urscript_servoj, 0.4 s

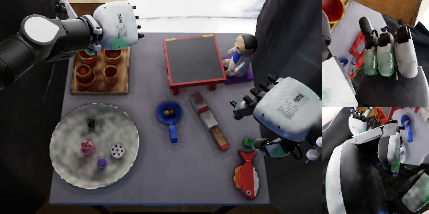R joints -58 -31 42 -5 54 -59, 364 -173 129, -20 69 -69, -76 -55 -33, 49, tips 36 107 75, 38 33 82, 11 74 12, 24 73 -4, 37 72 -19. L joints 16 -80 98 112 -30 -1, 603 117 84, -2 -2 -100, 42 -91 1, 53, tips 49 -113 62, 49 -35 66, 29 -76 1, 46 -71 -7, 57 -73 -27. Camera 149 0 702, 41 0 -91, 0 -100 0
servoj([-1.0145, -0.5473, 0.7312, -0.0816, 0.9407, -1.0304]) # right
rq_move(121) # right
set_thumb([0.036, 0.107, 0.075]) # right
set_index([0.038, 0.033, 0.082]) # right
set_middle([0.011, 0.074, 0.012]) # right
set_ring([0.024, 0.073, -0.004]) # right
set_little([0.037, 0.072, -0.019]) # right
servoj([0.2784, -1.4019, 1.7164, 1.9626, -0.5263, -0.0185]) # left
rq_move(115) # left
set_thumb([0.049, -0.113, 0.062]) # left
set_index([0.049, -0.035, 0.066]) # left
set_middle([0.029, -0.076, 0.001]) # left
set_ring([0.046, -0.071, -0.007]) # left
set_little([0.057, -0.073, -0.027]) # left

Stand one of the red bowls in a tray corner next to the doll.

rq_move(103) # right
set_index([0.038, 0.034, 0.082]) # right
servoj([0.3037, -1.4359, 1.7525, 1.9541, -0.4998, -0.0635]) # left
rq_move(99) # left
